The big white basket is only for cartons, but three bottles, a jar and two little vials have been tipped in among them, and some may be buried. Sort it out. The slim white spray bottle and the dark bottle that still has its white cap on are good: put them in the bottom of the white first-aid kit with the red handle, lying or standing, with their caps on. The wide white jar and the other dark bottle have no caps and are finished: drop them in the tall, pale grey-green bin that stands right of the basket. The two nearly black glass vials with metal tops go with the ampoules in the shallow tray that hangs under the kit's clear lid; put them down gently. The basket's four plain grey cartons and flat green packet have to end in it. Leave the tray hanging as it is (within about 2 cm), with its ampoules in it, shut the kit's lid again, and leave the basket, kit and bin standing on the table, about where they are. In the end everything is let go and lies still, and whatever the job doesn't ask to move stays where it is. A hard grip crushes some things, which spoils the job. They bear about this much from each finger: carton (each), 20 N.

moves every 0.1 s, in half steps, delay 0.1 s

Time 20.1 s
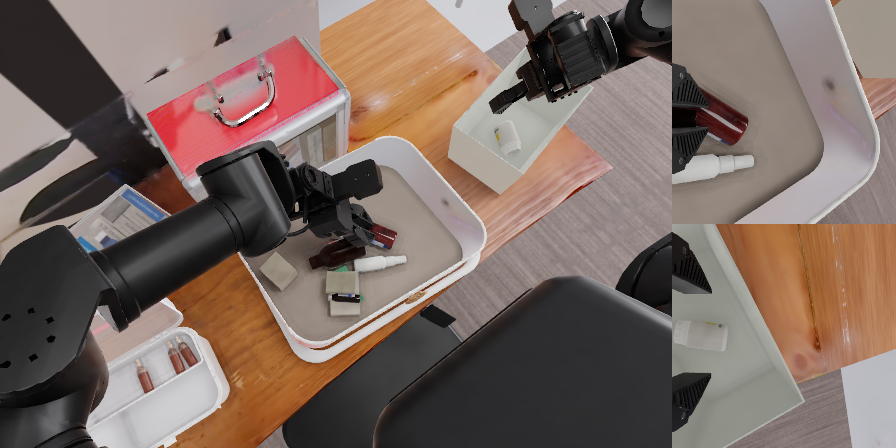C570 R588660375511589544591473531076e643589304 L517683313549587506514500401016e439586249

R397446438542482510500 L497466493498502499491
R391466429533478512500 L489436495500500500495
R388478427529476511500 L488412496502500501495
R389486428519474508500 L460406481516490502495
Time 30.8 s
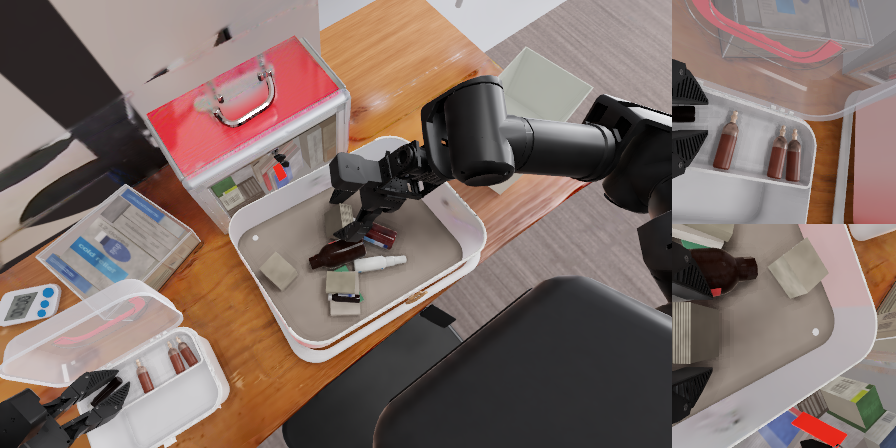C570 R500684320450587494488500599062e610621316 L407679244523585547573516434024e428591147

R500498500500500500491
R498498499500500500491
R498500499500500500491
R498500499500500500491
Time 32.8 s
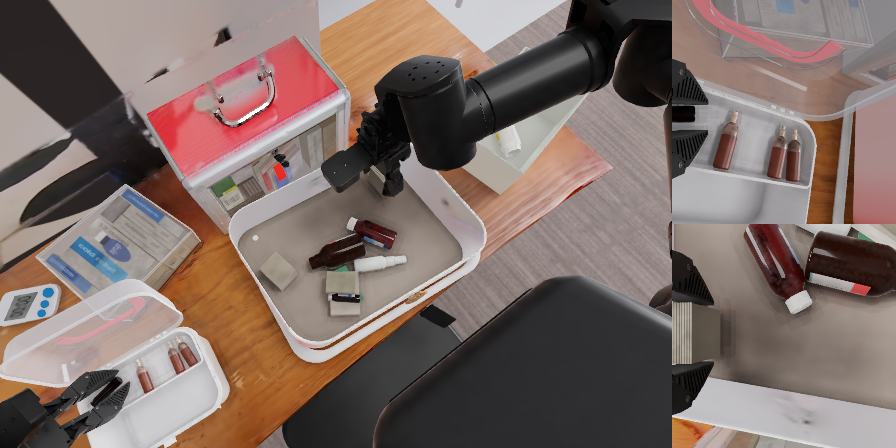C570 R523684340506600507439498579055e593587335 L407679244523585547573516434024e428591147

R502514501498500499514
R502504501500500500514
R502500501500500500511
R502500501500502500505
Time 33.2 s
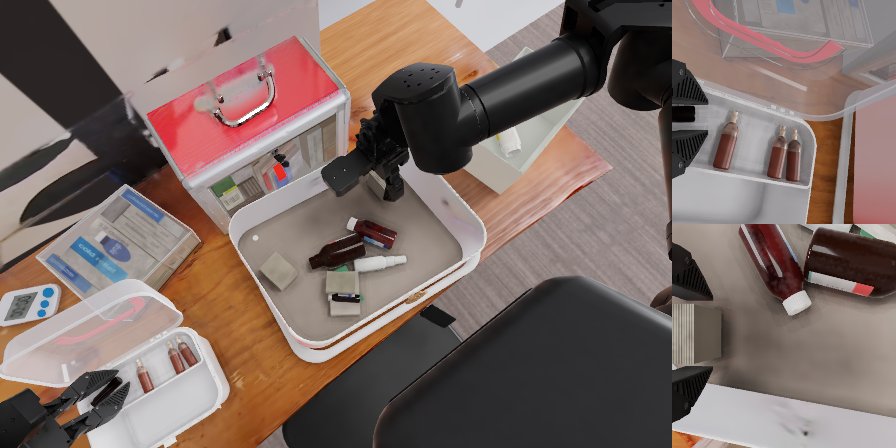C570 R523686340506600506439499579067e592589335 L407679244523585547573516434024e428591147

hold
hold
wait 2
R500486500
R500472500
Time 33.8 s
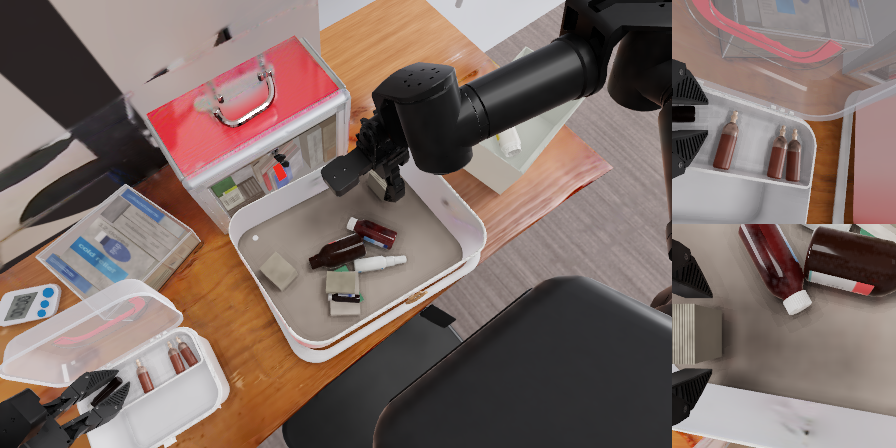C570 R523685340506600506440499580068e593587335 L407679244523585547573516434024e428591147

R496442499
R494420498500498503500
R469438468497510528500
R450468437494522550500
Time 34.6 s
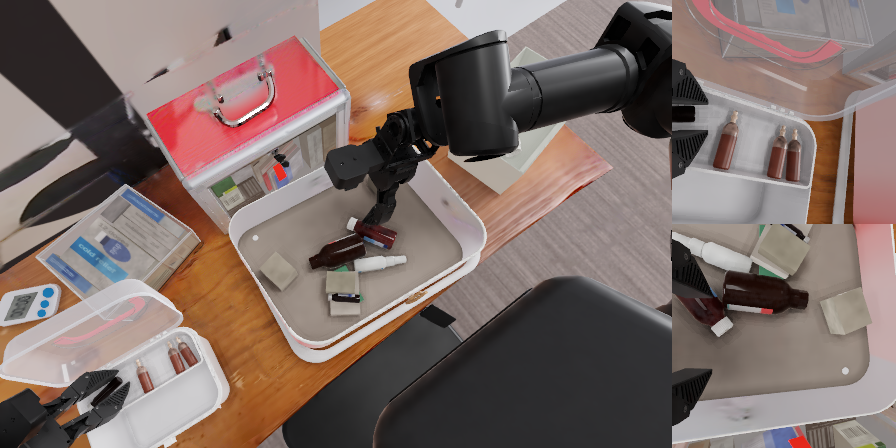C570 R508674315477594474459514590068e599599331 L407679244523585547573516434024e428591147

R456504438442512485500
R468506459452508481500
R481502482477502488500
R492500497
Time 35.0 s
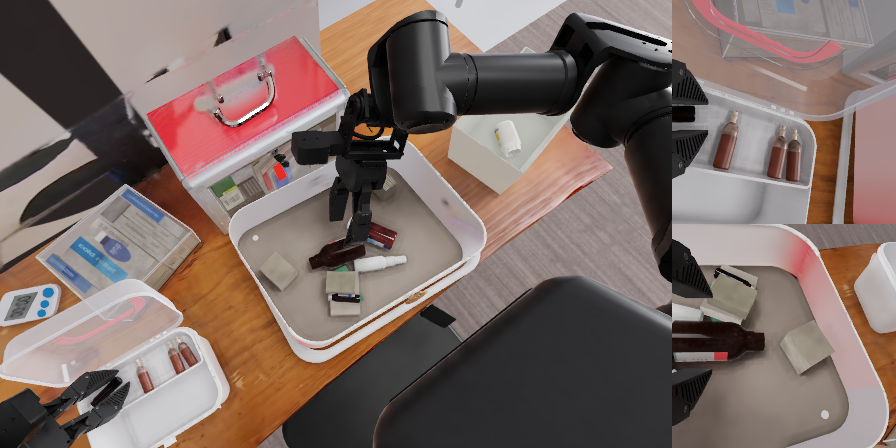C570 R503675308484586451466542584068e590603332 L407679244523585547573516434024e428591147

hold
hold
hold
R497532488499500502500
R492564477
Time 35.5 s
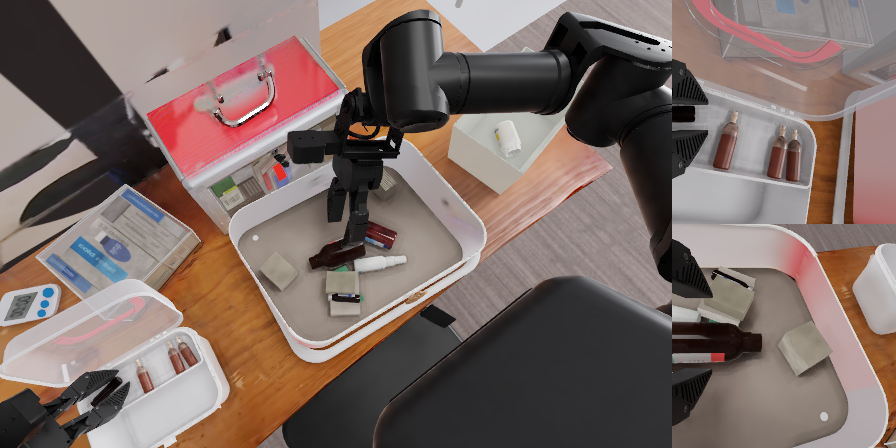C570 R502676308483586451465541584068e588605331 L407679244523585547573516434024e428591147

R497574470
R495566472
R497546480
R499530484
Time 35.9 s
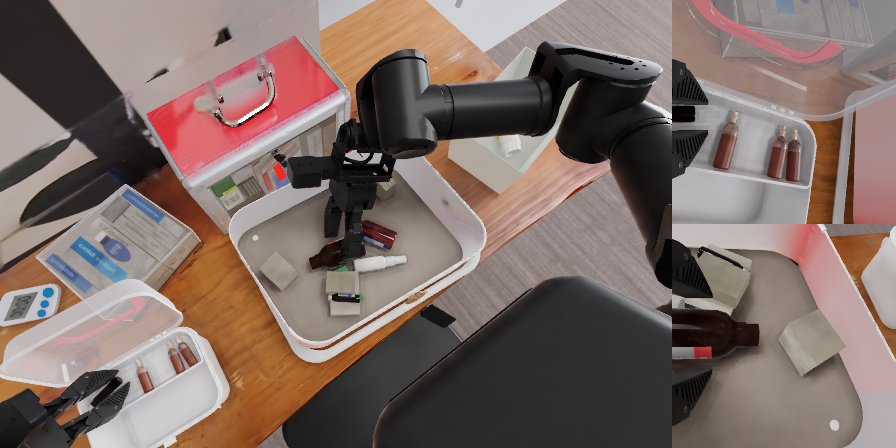C570 R501690303483585451465542584068e587610329 L407679244523585547573516434024e428591147

R499514494
R500506497
hold
hold
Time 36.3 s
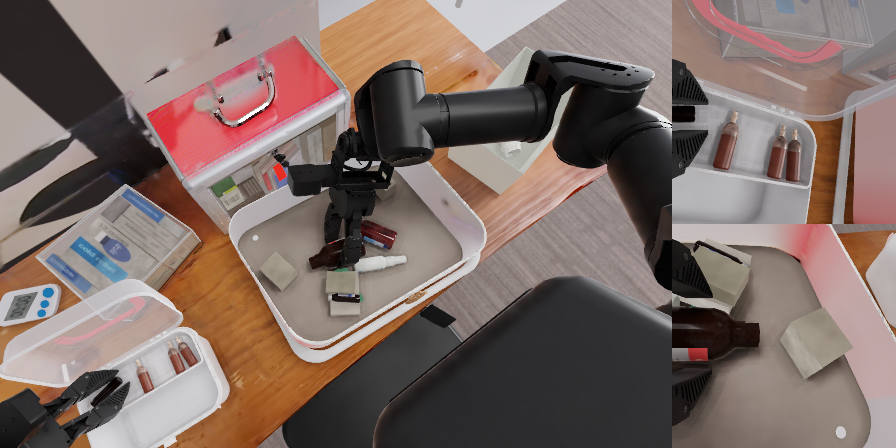C570 R501691302483585451465542584068e587611328 L407679244523585547573516434024e429591146

hold
R498500499498502499494 L500482497
R500500500498502499494 L496466495
R500500500500500500488 L514442505499492504540
R500500500500500500488 L532428513497486508540
R500500500500500500488 L576444538497482508540
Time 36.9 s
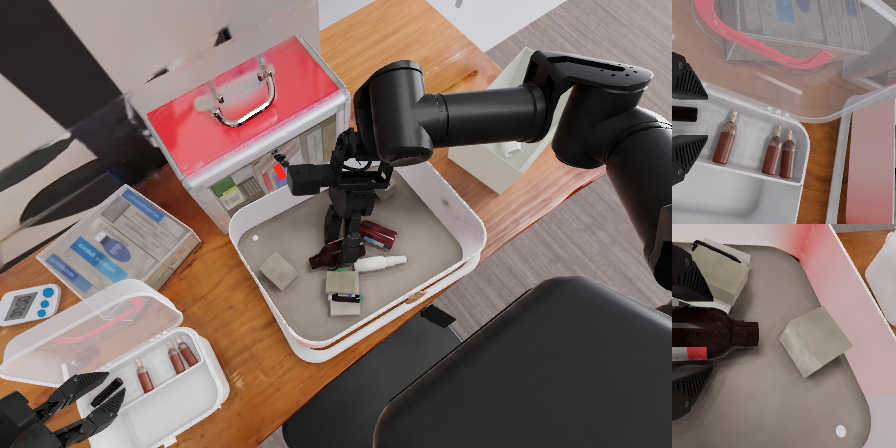C570 R500691302483585450466542584055e587611328 L411669244517587546579516440058e432592143

R500500500500500500488 L605472556494476508526
R499484502500500500488 L627486560493480503514
R496470502500500500488 L628488558492484501506
R488438506500500503494 L601494545493488500500
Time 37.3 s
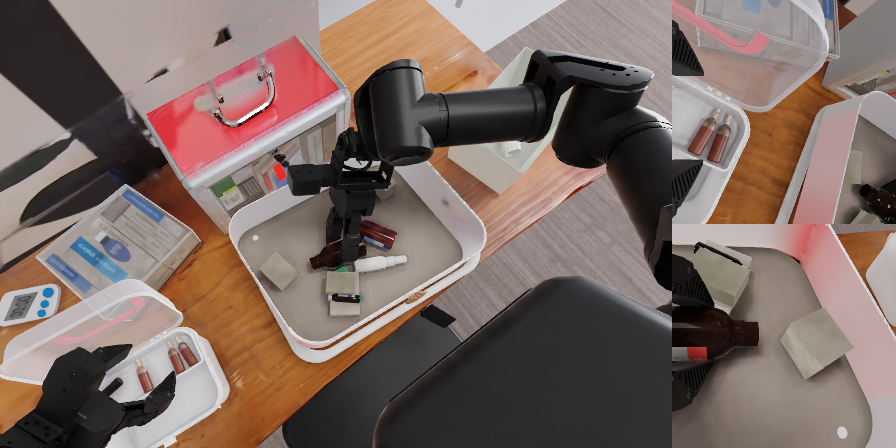C570 R501687302484585450466543584050e587609329 L435666256508590543588514454077e428589148

R485414507500500503494e492458519 L576494535493494500500
R499396519513506509494e523456516 L565496532493492500500
R517388534526510516504 L566496535493490500500
R528408533526512519500 L572500537491488499500
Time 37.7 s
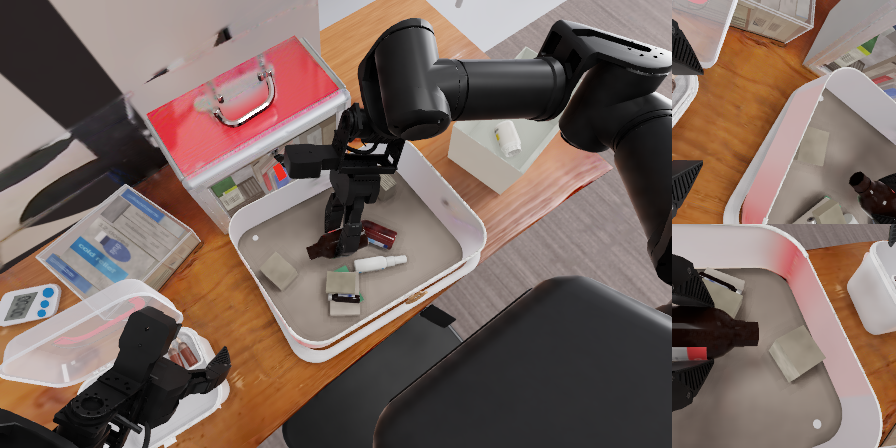C570 R502670305477588458468534588050e591604331 L449666262507592539591510460077e419581165

R531436529526512516500 L580500543491488496500
R537452527525512513500e568466495 L595502549489488495500
R535450527524512515500e572450495 L605504553486484495500
R563448553539518514500 L612506553481484496500
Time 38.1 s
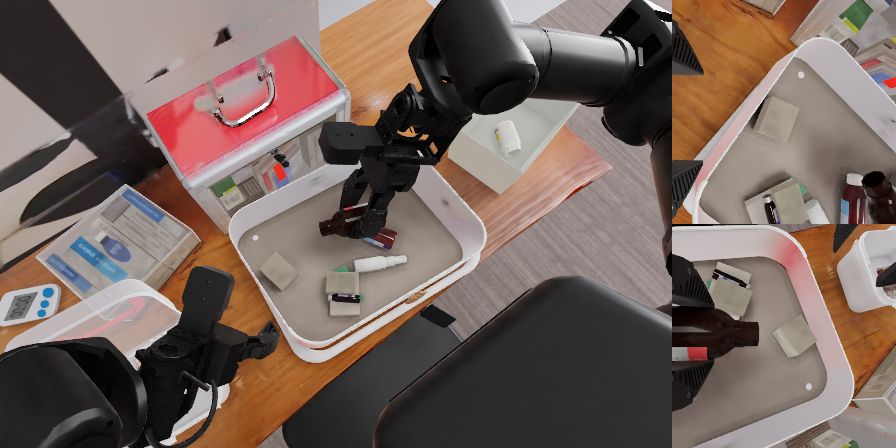C570 R510657312463591482476509597050e610595328 L472666273506595530596502472077e416570198

R587448570554524514500 L613508555478482496500e536466676
R605460573554524507500 L611510558477480498500
R611474572552524500500 L611514555473478500500
R612484573541522490500 L597520550470478503500
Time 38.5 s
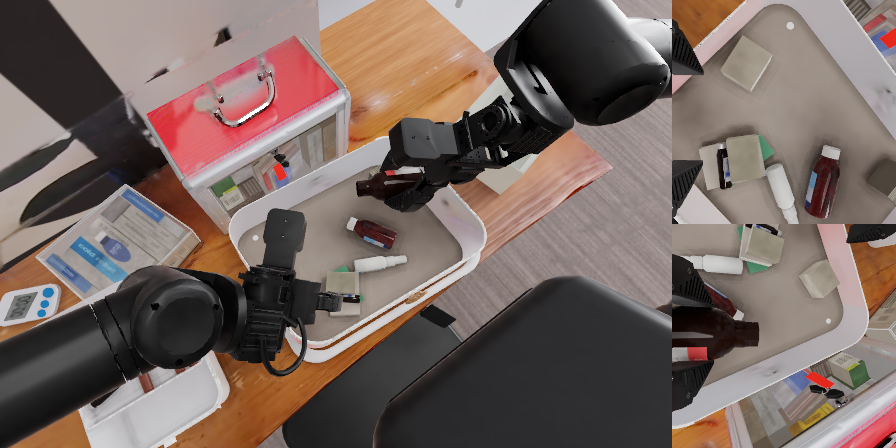C570 R531650328460589524493471595050e629582319 L495669283504599511599497489077e426567230

R616492571532520483500 L583524545469480505500
R612494578524520478500 L543514529483488503500
R613498576518520471500 L511502515
R607500577510520473500 L498500503e492524497
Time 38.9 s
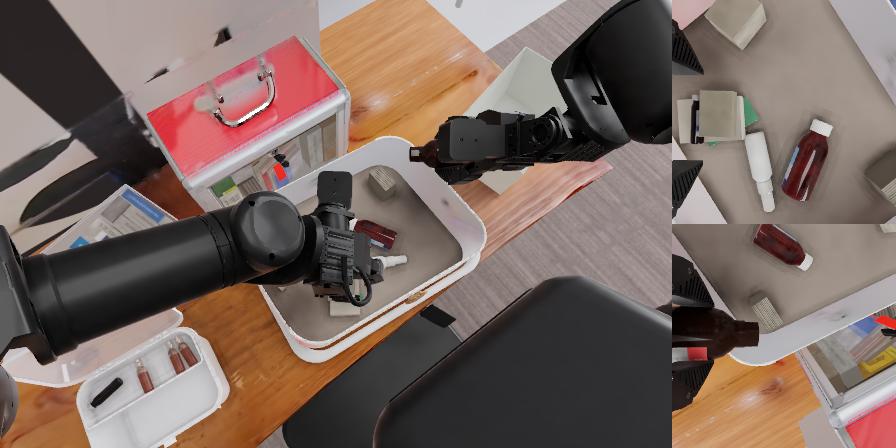C570 R552649342478588541499457590050e638572311 L503671287502600501600498496077e436568244

R607502577502520477500 Le491530496
R612504578492520477500 L504500501
R614506575485520477500
R611510575482522480500e503448482
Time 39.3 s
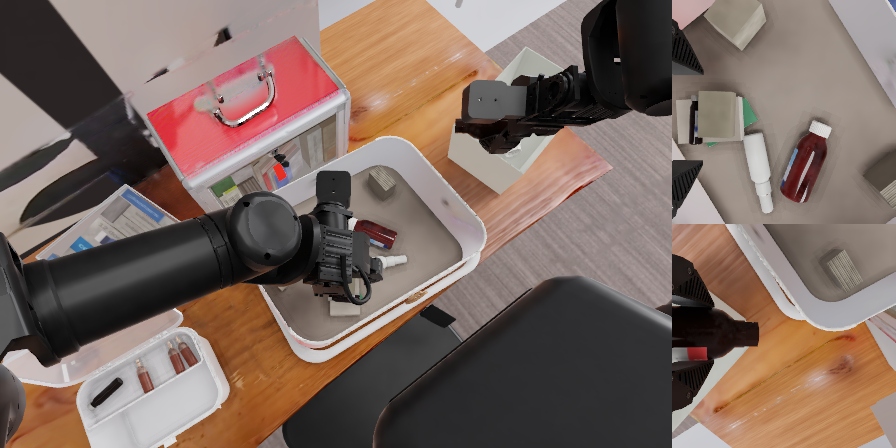C570 R574650357499593538504462593050e640567308 L503671288502600501600498497077e434571244

R611514575480522483500e497438488 Le491530496
R594540561485518487500 Le489534495
R574564541489514492500
R538582512491508499500
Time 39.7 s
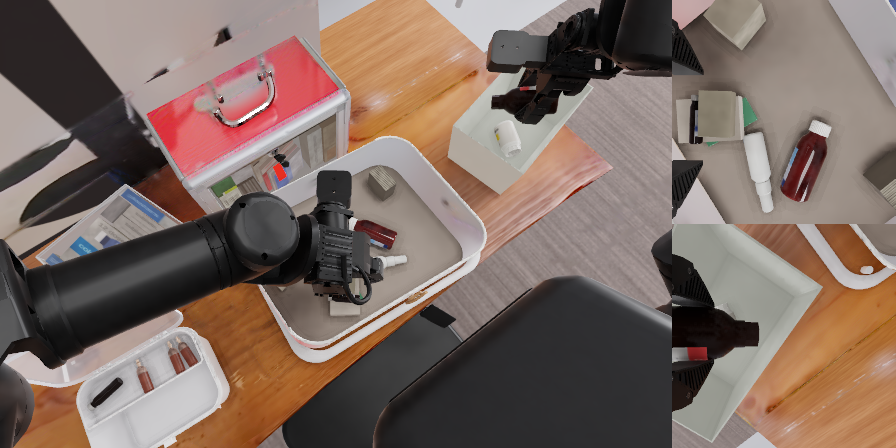C570 R593659370510596527513472595050e640563308 L503671287502600500600498496077e433574243

R515586503
R502590494
R502588497 Le494526495
R501576498 Le494528495
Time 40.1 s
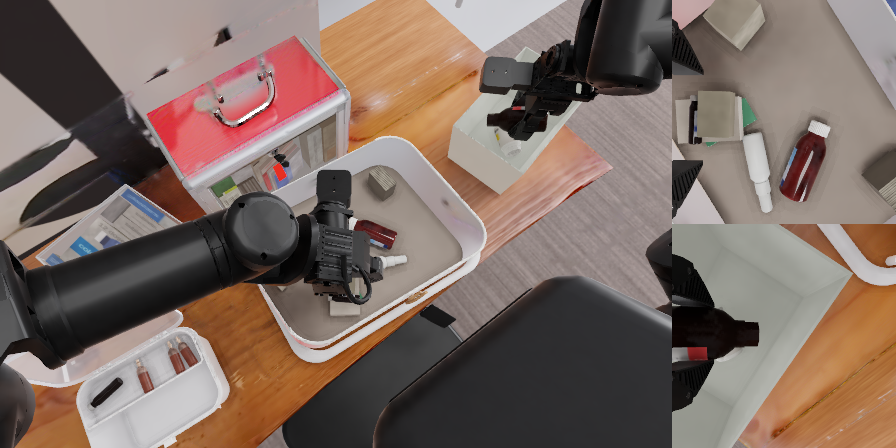C570 R594677370510596526514473595050e639570311 L503671288502600501600499496077e433575243

R501568498 L504500498
R502536501498500499519
R501510498498500499519
R500498503501500498515
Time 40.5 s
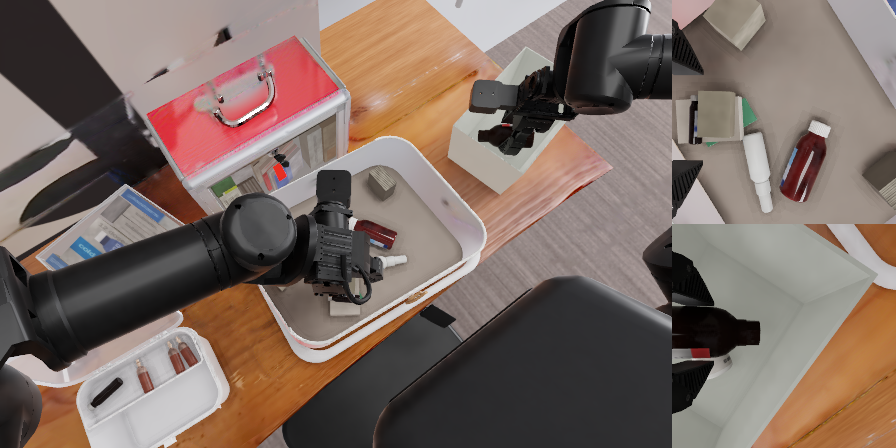C570 R594683370511596525514474595063e638575313 L503671288502600501600498496077e432577243

R502500501501500498506 Le497516498
R497500500 Le498514499
hold
hold
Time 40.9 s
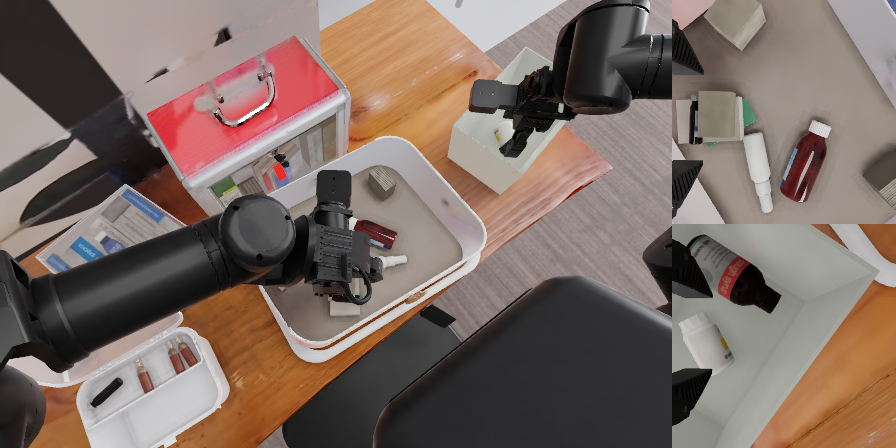C570 R594683370511596525514473595068e637575313 L503671287502600501600498496077e432579242

hold
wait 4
L498532499497502500500
L498564499
L502572494
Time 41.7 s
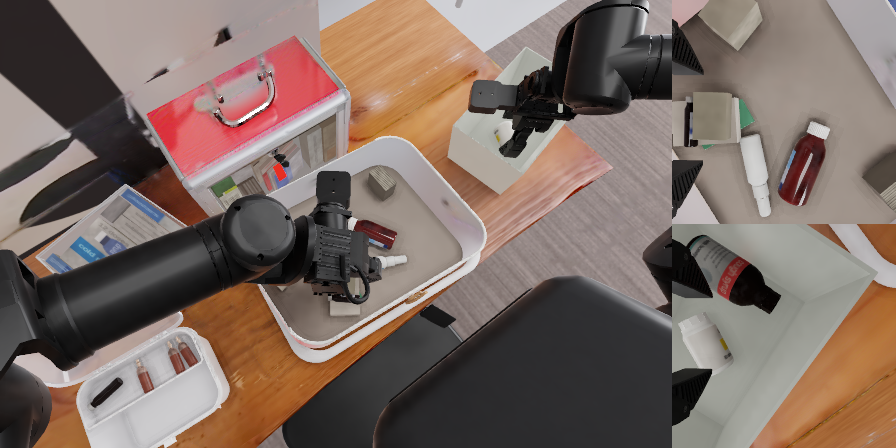C570 R594683370511596525514473595068e637575313 L502677288501600500600499495077e433581243

L502564494
L502546497
L502530497
L504514501
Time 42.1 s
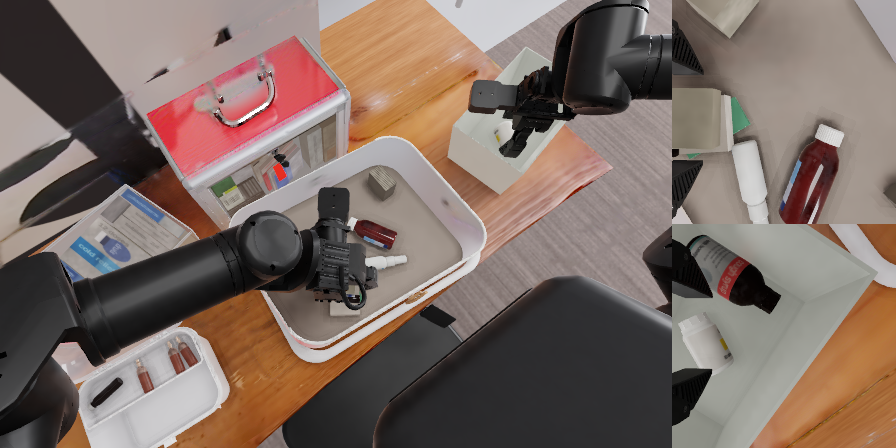C570 R594683370511596525514473595068e637575313 L502687287501600499600498495077e434588244

L503506500e500514497
Le500510497
hold
hold
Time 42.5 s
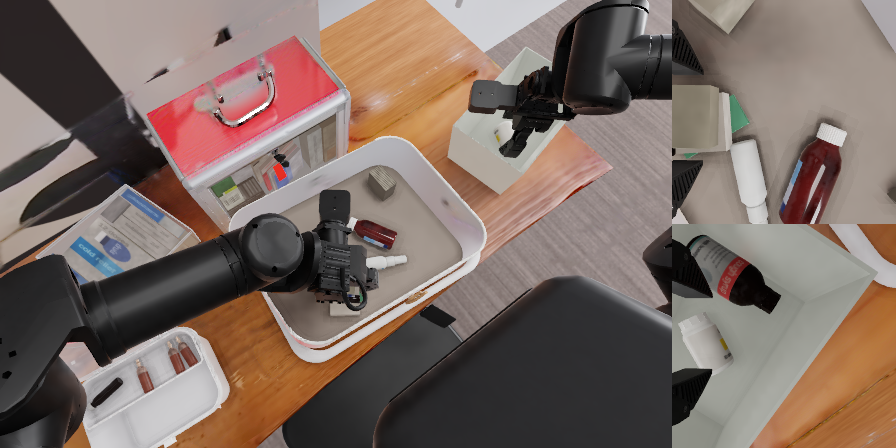C570 R594683370511596525514473595068e637575313 L503688287502600499600498495077e434589244

hold
L500498503500502500495
L502498501500502500495
L502500501500500500491
L501500498500500500491
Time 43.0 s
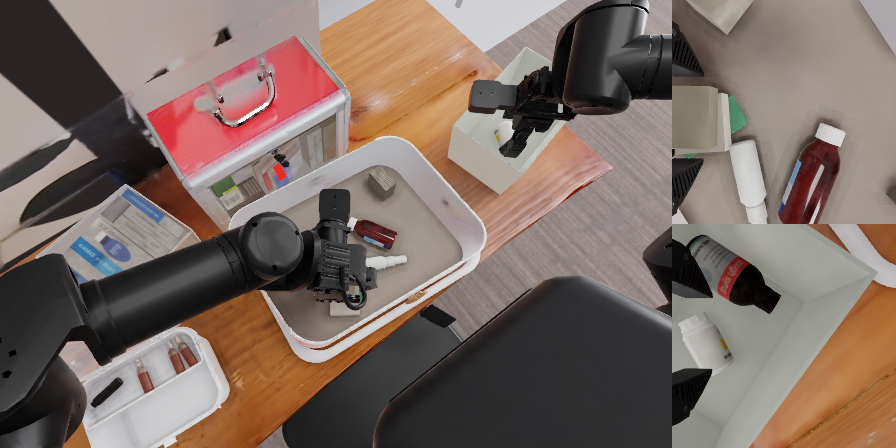C570 R594683370511596525514473595068e637575313 L502687287502600499600498495072e434589244

L501500498500500500491
L500500500500500500491
L500500500500500500491
L500500500500500500491
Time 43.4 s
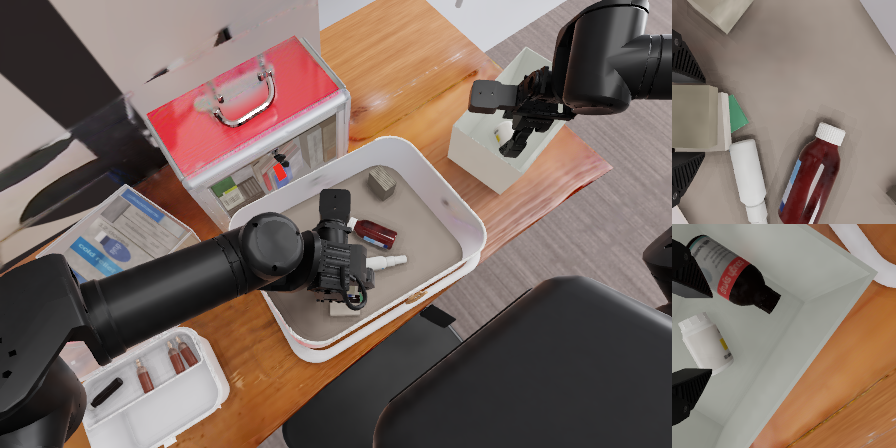C570 R594683370511596525514473595068e637575313 L503687287502600499600498495061e434589244

L500500500500500500491
L500500500500500500491
L499482502500500500491
L498464506500500500495
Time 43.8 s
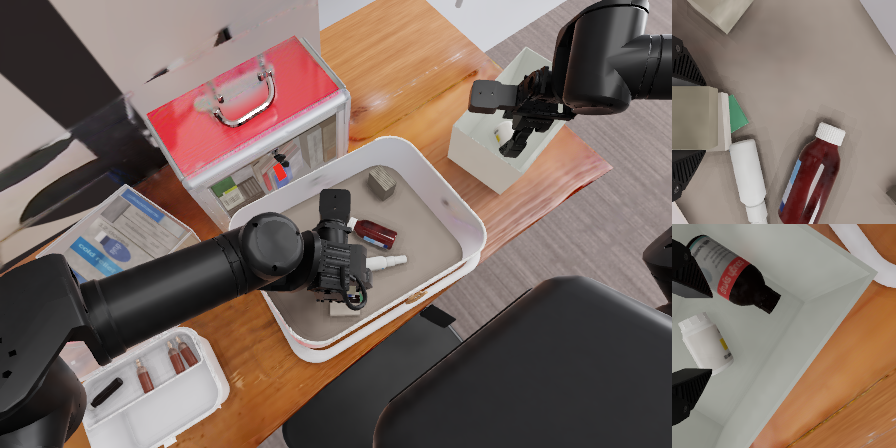C570 R594683370511596525514473595068e637575313 L503686287502600499600498495056e434587244

L483452527504500501495
L469448547508500503495
L441476578504500505506
L422504602499500504500e531498529
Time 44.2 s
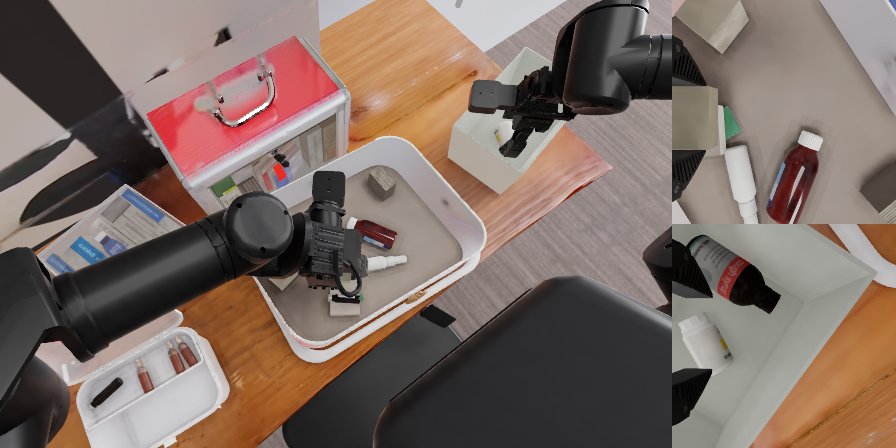C570 R594683370511596525514473595068e637575313 L495679299500600501600500493056e436584246

L432534584498496506500e532522531
L457552556498496503500
L486558519
L492556504
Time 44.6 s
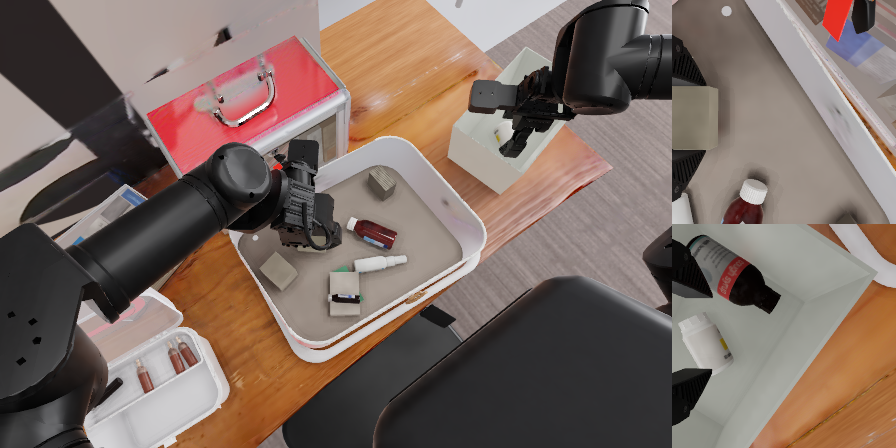C570 R594683370511596525514473595068e637575313 L487687309498600500600502495056e440587250

L501542496
L502528497
L500512500500500500514e501522496
L500504500500500500514e499522494
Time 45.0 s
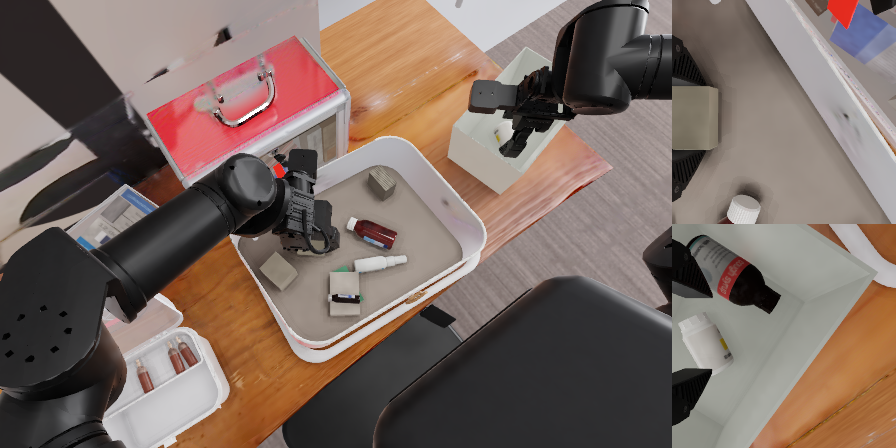C570 R594683370511596525514473595068e637575313 L487693308497600500600503494061e442592250

L502500501500498500512
L499500502500498500505
hold
hold
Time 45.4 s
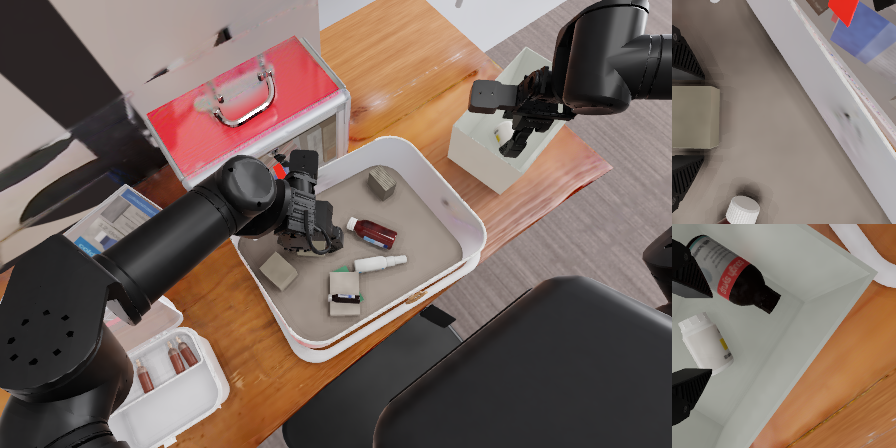C570 R594683370511596525514473595068e637575313 L487693308497600500600503495070e441593250

hold
hold
L498482499
L500464500499502502500
L502436501500506500495
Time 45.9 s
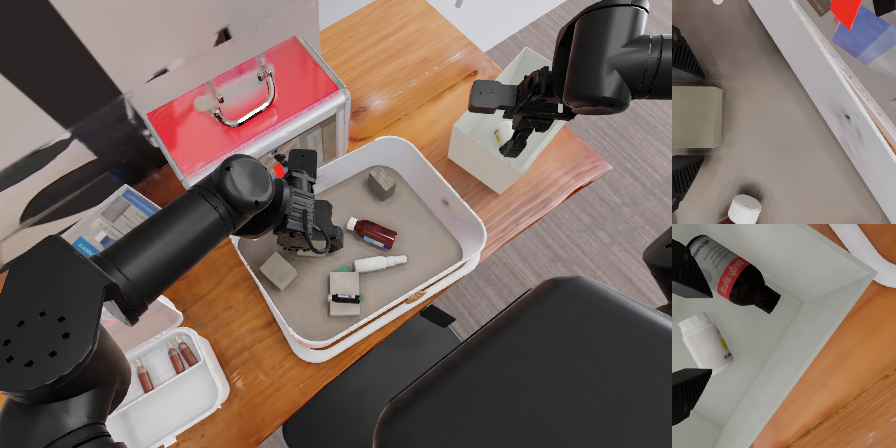C570 R594683370511596525514473595068e637575313 L487688308498600499600502494069e440590249

L504416501501508498495
L507434487509536494491
L514460473514564488491
L526476454515572486491
